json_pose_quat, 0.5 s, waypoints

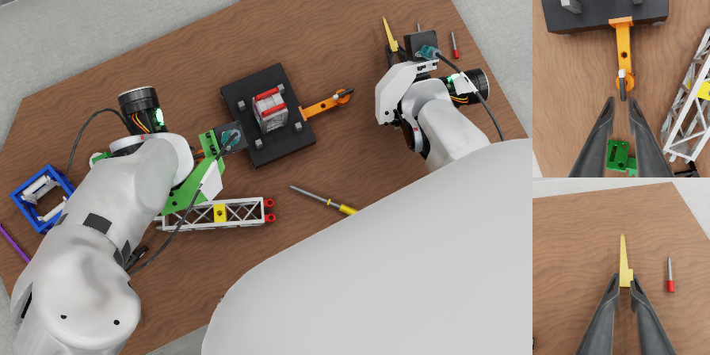R 346 -236 46, 85 -21 -49, -23 -97 2, 9. L 328 52 76, 13 -35 -93, -97 13 -19, 13. Camera 151 45 817, 15 -8 -99, -45 -89 0
{"right": {"position": [0.346, -0.236, 0.046], "rotation": [0.066, 0.857, -0.095, 0.502], "gripper": 0.009}, "left": {"position": [0.328, 0.052, 0.076], "rotation": [0.064, 0.636, -0.748, 0.179], "gripper": 0.013}}

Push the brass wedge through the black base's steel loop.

{"right": {"position": [0.345, -0.237, 0.057], "rotation": [0.067, 0.857, -0.094, 0.503], "gripper": 0.000}, "left": {"rotation": [0.064, 0.636, -0.748, 0.178]}}
